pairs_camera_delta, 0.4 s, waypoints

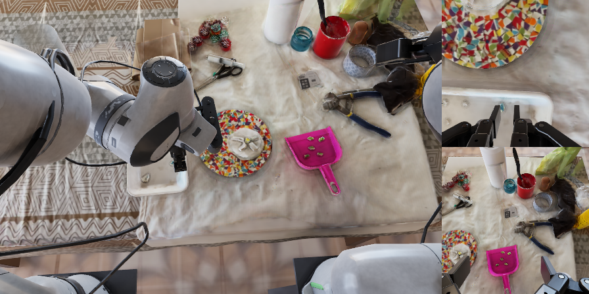R 309 -149 581, -7 -8 99, 100 -5 6, 88. L -104 27 851, -4 42 91, 19 89 -41, 21. Camera 863, 2 -41 -91

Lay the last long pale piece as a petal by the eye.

R: grip=+1 | L: position x=-73 y=+25 z=-9 rotation rx=+1.1 ry=-8.2 rz=-21.1 grip=+1
